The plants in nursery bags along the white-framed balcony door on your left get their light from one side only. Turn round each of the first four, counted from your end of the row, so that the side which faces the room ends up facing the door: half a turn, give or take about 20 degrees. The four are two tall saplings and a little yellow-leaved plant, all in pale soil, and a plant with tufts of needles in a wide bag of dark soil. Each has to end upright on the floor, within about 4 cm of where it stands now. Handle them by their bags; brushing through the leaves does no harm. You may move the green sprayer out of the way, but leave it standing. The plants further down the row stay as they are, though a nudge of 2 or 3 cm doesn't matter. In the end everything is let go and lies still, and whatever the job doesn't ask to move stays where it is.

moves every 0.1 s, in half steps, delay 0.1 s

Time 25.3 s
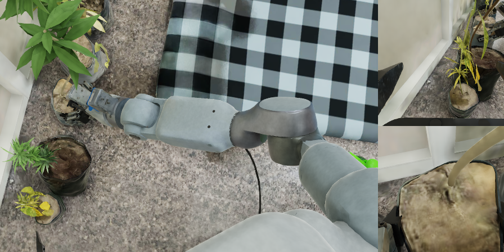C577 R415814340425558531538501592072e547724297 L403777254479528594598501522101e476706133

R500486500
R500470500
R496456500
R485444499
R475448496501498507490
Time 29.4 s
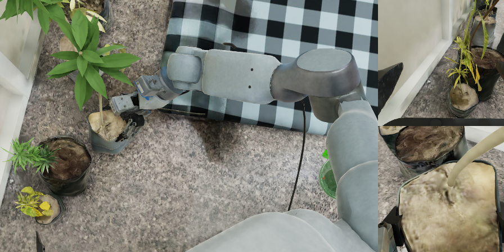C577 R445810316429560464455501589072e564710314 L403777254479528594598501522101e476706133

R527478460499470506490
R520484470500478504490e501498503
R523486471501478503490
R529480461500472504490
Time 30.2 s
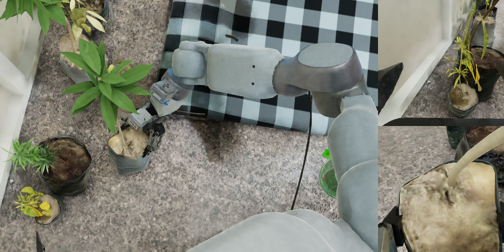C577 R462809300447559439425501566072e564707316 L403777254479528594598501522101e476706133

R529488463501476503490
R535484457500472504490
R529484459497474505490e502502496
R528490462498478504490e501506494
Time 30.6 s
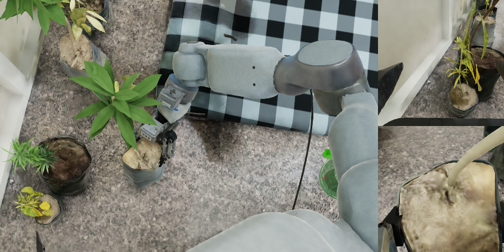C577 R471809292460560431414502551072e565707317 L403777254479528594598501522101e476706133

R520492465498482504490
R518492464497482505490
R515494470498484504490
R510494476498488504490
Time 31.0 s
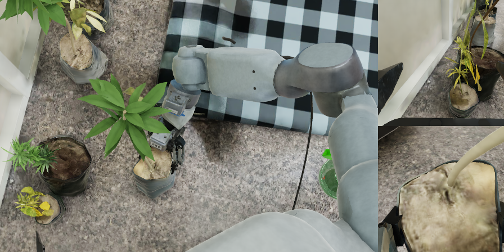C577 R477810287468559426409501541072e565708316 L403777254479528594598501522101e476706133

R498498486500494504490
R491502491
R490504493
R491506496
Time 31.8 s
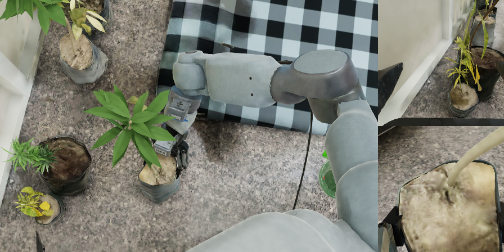C577 R479814285470559425407501538072e563710314 L403777254479528594598501522101e476706133

R492498498
R495498497
R495498497
R495498497
R495498497
R495498497
R496498498
R496498498
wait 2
R498500499500500500522 L524496519498508499500
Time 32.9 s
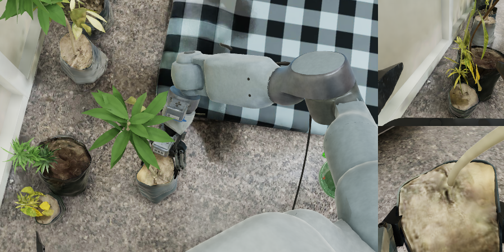C577 R478814285469559425408500538072e562711313 L403777254479528594598501522101e475706133

R498500499500500500522 L546490538494516499500
R500500500498498499518 L556484548494518499500e464486487
R506502501498498499506 L558482549494518499500e460488487
R508504506 L564488547494520499500
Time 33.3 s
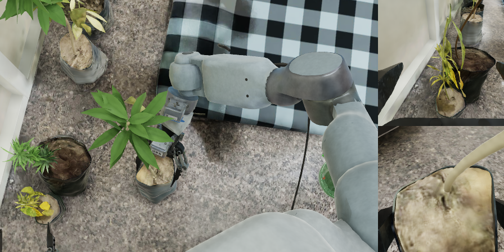C577 R476814284469558425407499538092e561711313 L413775262489533594599501511101e471705132

R511504505 L559484547496520500500
R519488525 L558486549494520499500
R528470547 L558486549494520499500
R529462563 L558484549496520500500
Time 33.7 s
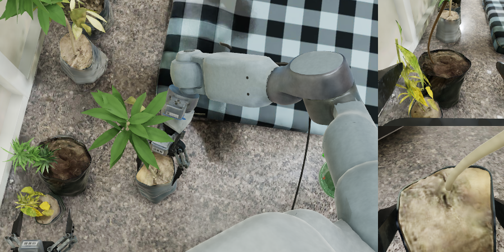C577 R478812287469557424407500538093e562710314 L423774270501538593600500499101e466706132

R528460561503504499500 L561494544495520502500
R531462558501508498500 L567500540493522501500
R535464555501508498500 L566504538493522501500
R535466555500514500500 L563512531495522502500
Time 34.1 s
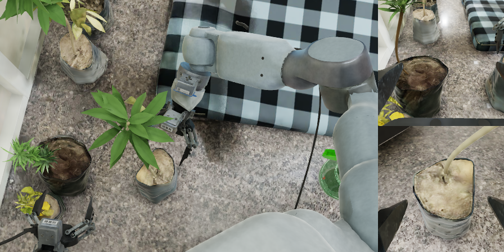C577 R482804298465557426409499542093e569705318 L435774279514543589599500484101e460708135

R539466555498520499500 L566522524493524501500
R543470553498520499500 L564530521490524502500
R540470549497520501506 L558536513492522503500
R540470549497524501506 L557544506493522501500
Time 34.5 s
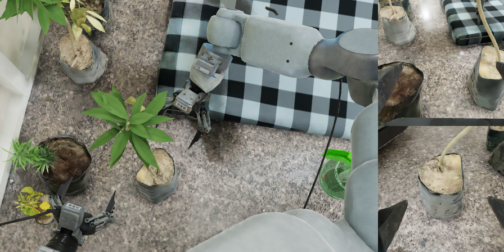C577 R489796309455556430416499554094e580700319 L448779283528548583595501468101e453712139

R543474548496524498500 L556550499492522503500
R542472546496522500500 L553550497494520504500
R540472545497522501500 L552552495492520503500
R541476543498522499500 L546550494492518503500
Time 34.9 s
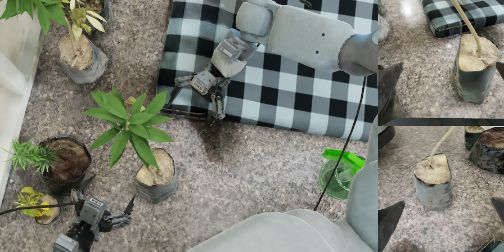C577 R495790319442553438427499568098e591696317 L460789283539553576589500454101e449715144

R530484526498512499500 L528532498496510503500
R515496505 L524526496497510501500
R508502497 L524526496497510501500
R508504497 L523526498497508501500
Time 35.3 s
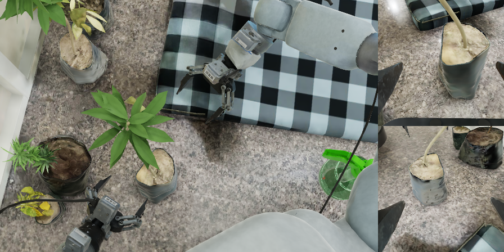C577 R499787324437552442432499574098e597694316 L466795282544556570585500447101e447718147

R509502500 L520522496497508501500
R509502500 L516516499497506501500
R507502499 L513512500497504501500
R506502501 L513510500497504501500
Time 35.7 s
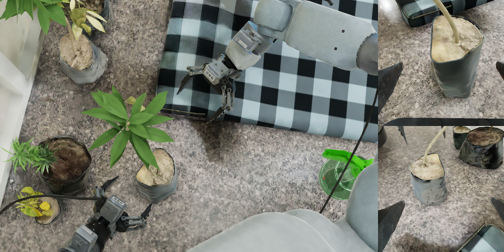C577 R499787324437552442432499574098e597694316 L469799282547557567582500443101e446719150

R506502501 L512512499499504502500
R506502501 L512512499500504500500
R506502501 L513512497498504499500
R506502501 L507506499
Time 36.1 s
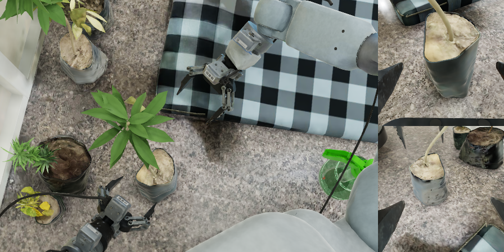C577 R499787324437552442432500573098e597694316 L472802282549558565580500440101e445720151

R506502501 L504502502
R504502500
hold
hold
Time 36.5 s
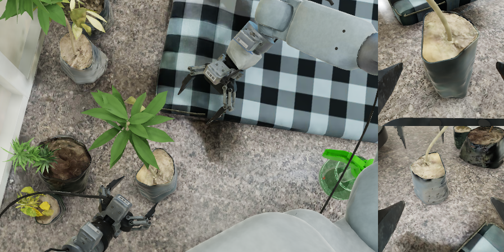C577 R500787324437552442432500573098e597694316 L472802282549559565580500440101e446721153

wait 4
L516518517
L531536536
L535536538
L528532534
L526532533
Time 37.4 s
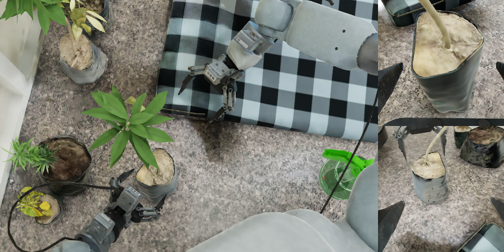C577 R500787324437552442432500573098e597694316 L478809289549559564580500440101e449726159

L525532535
L522530531
L513520522
L506510510500500500460
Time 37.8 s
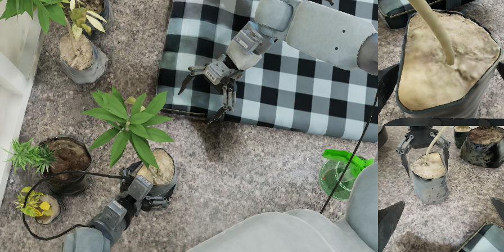C577 R500787324438552442432500573098e597694316 L483814294549559564580499440101e451729164

L499502502500500500460
L500500500500500500460
L497500501502500501460
L497500501502500501460
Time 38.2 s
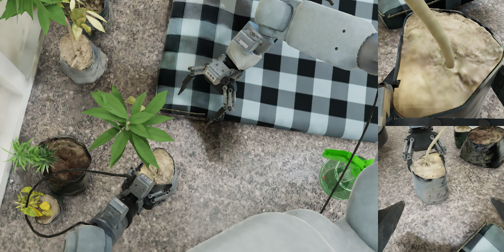C577 R500787324438552442432500573098e597694316 L483815295549559564580499439072e452730166

L497500501500500500460
L497500501500500500460
hold
hold
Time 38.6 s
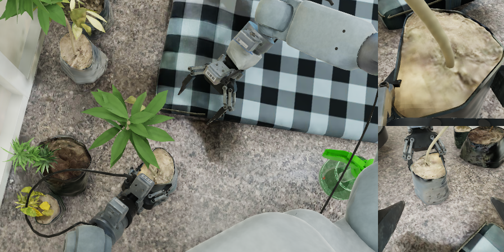C577 R500787324438552442432500573098e597694316 L483815295550558564579499439071e452730165

L498484499
L498470499
L499456502
L500444513
L499454520507500499490
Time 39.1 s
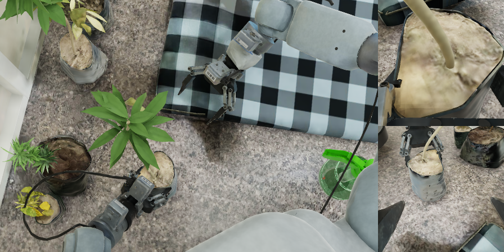C577 R500787324438552442432500573098e597694316 L483812292549561562579498439071e451729163

L500470518507500499490
L499480511
L499480511
L500480513
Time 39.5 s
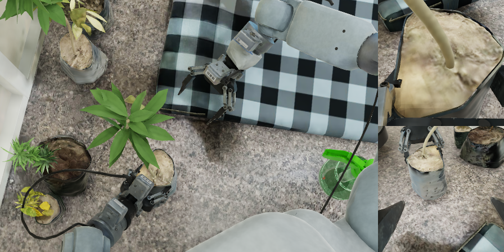C577 R500787324438552442432500573098e597694316 L483810293549560563579499439070e451728163

L499478515
L499478515
L499480515
L499480515
L499480515
L474480534504486500490
L451480554504474500490
L449482553505476498490
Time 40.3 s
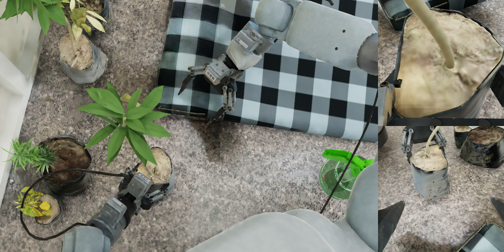C577 R500787324438552442432500573098e597694316 L480810296545561566583499444070e452729163

L452484547504476497490
L445490551503472499490
L452488547504476500490
L454486548504476500490e500508518
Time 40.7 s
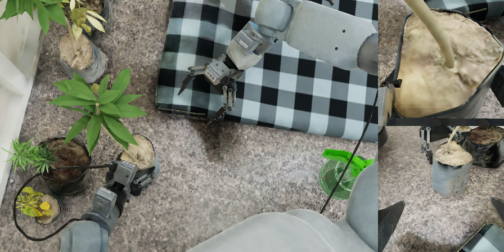C577 R500787324438552442432500573098e597694316 L469809304532560573592500460070e457731166

L449488553503472499490e498508521
L456488547502478501490
L458486548504476500490
L448486555504470500490
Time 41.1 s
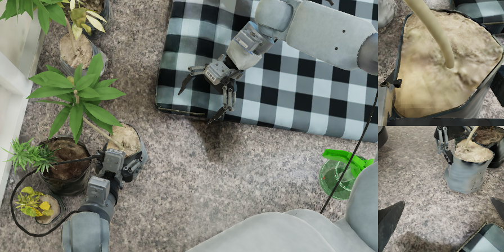C577 R500787324438552442432500573098e597694316 L460809312518560578597500478070e459733170

L453486546504476500490e494508526
L452484547504476500490e484508528
L450490551502472501490
L467486544504478500490
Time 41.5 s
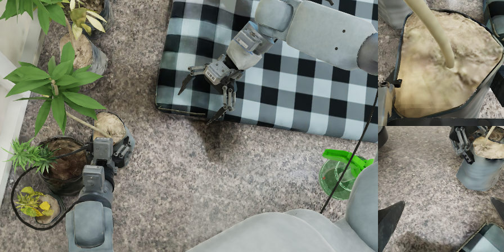C577 R500787324438552442432500573098e597694316 L450810320502560580600500498070e461735175

L462482546504478500490e497508532
L442488549502468501490e495510542
L460484540504480502490
L468482542506480501490
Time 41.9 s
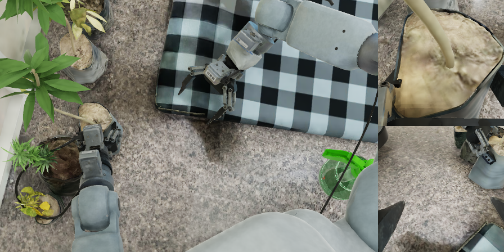C577 R500787324438552442432500573098e597694316 L441809327487561578599500517070e463737183

L454488544504468502490e509508549
L437484549504462502490e504508560
L441480551505466503490
L451484545504466500490
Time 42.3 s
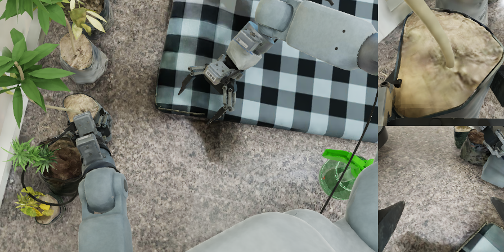C577 R500787324438552442432500573098e597694316 L431810334469560573592500539070e465738192

L446490536504462502490
L445492530504462502490e474500565
L455490531503466504490e458498566
L477486529502482505490
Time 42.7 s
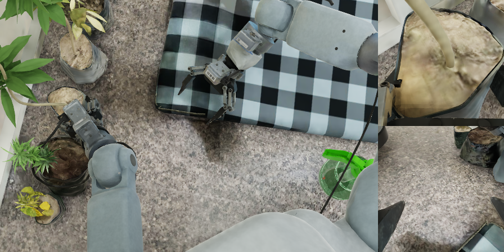C577 R500787324438552442432500573098e597694316 L421811338450561562577499563070e467738205

L480486526503482504490
L475490519504470502490e469490563
L484486519503480504490e461490547
L491486522504498506490
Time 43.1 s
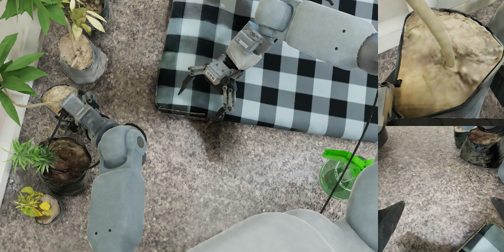C577 R500787324438552442432500573098e597694316 L418811340439561551564499577070e462737214

L491496513502502505490
L492498507
L492496507e462494510
L494494513e455492513
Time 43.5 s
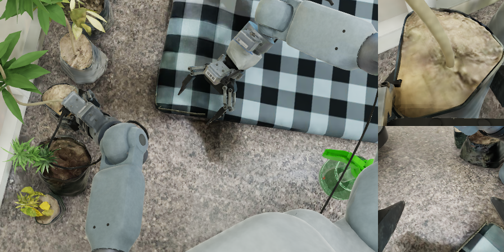C577 R500787324438552442432500573098e597694316 L418814340439561551564500577070e459737217

L490490515504504506490
L493492514
L493498510
L493498510e470492516
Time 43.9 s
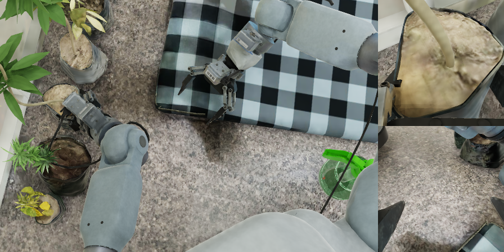C577 R500787324438552442432500573098e597694316 L417815341439560552565500576070e454736218

L495496506e470492514
L497496505
L496496503
L496496503
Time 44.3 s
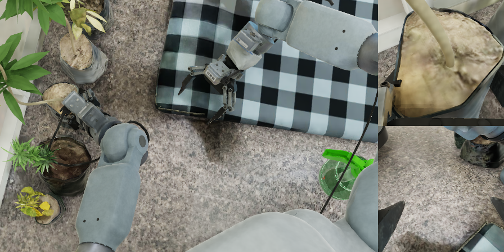C577 R500787324438552442432500573098e597694316 L417815342439559552565499576070e451735220

L496496503
L496496503
L496496503
L496496503
L497496501499500502522
L497496501500500500522
L497498501500498500518
L501510494498498499505
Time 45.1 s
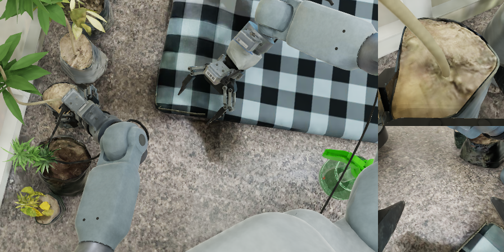C577 R500787324438552442432500573098e597694316 L416812343438558553565500576090e450735220

L503514490
L504512491
L504512491
L504512491
L504512491
L534484468
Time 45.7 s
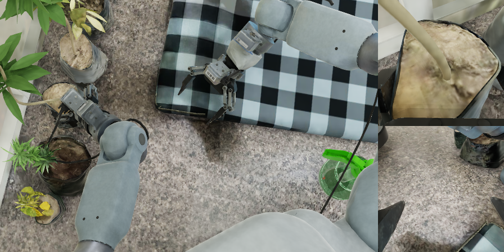C577 R500787324438552442432500573098e597694316 L416813343438558553565500576091e451735220

L562454448
L571434493501514498500
L561428539504524497500e459492493
L531440563504524500500e447484521
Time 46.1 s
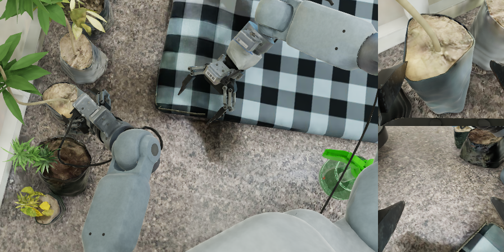C577 R500787324438552442432500573098e597694316 L426805339441560555568501573091e450736213

L519454574504524502500
L508470569500522500500
L500484540499512502500
L496490536499516502506
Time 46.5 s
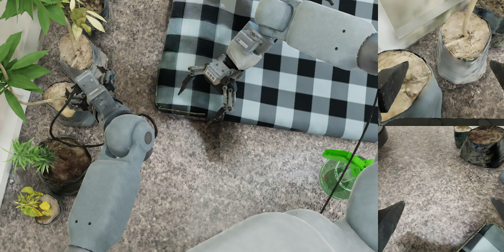C577 R500787324438552442432500573098e597694316 L430796352451559564579499561091e442733219

L504498542500526500506e448478519
L493492541501524503505e445476520
L490506524498528504500
L493522510500532500500
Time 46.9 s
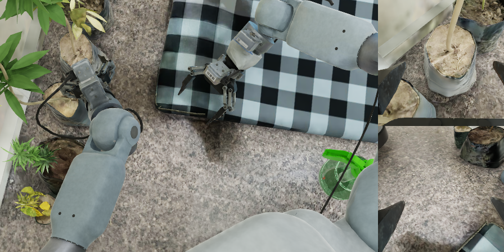C577 R500787324438552442432500573098e597694316 L431795360463558572588499547096e434730221

L484520496499520502500
L488516492499512502505
L499512497500514500505
L491516491499512502500
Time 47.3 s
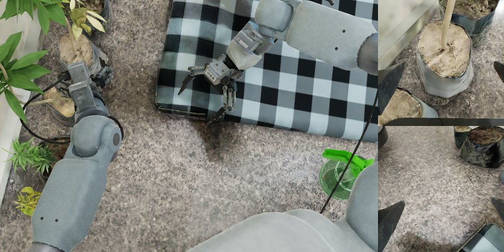C577 R500787324438552442432500573098e597694316 L430799361474558577594499533099e427727219

L490514493499512502500
L495514493499512502500
L488514492499510502500
L494510495500508500500
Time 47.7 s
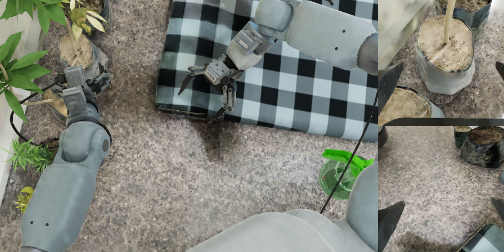C577 R500787324438552442432500573098e597694316 L429801360481558579597499524101e423725218

L493506496
L496502498
hold
hold
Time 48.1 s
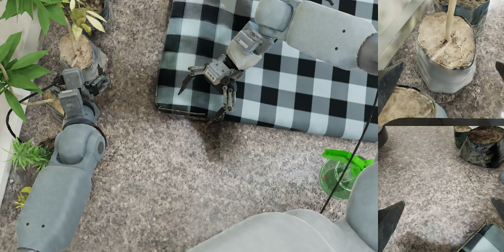C577 R500787324438552442432500573098e597694316 L429802359483558579598499522101e423725218

L492518521
L483536543
L482538545
L479536538
L483536538
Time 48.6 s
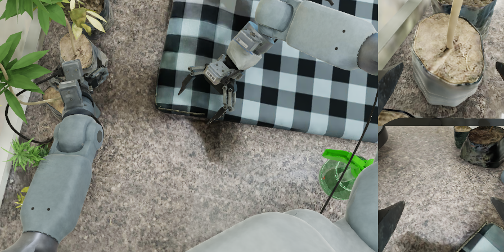C577 R500787324438552442432500573098e597694316 L427807367483558580598499521101e426724226

L485536539
L485534535
L485526521
L489512508497498501460
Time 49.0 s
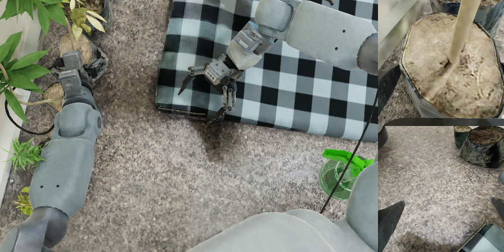C577 R500787324438552442432500573098e597694316 L425813375483558580598499521101e432723237

L494506499497498501460
L500502500500500500460
L498502499500500500460
L498502499500500500460
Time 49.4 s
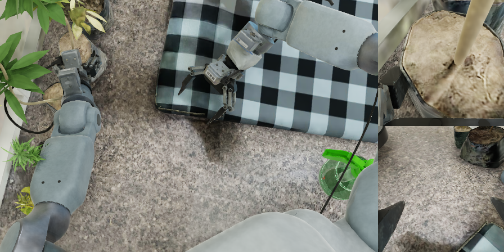C577 R500787324438552442432500573098e597694316 L424814376483558579598499522076e433722239

L499502497499498502460
L499502497499498502460
hold
hold
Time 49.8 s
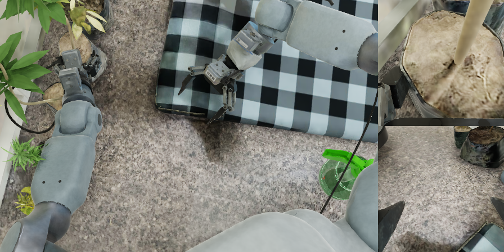C577 R500787324438552442432500573098e597694316 L424814376482558579597500522075e433723239

L498488499
L498472499
L499458502
L503446513
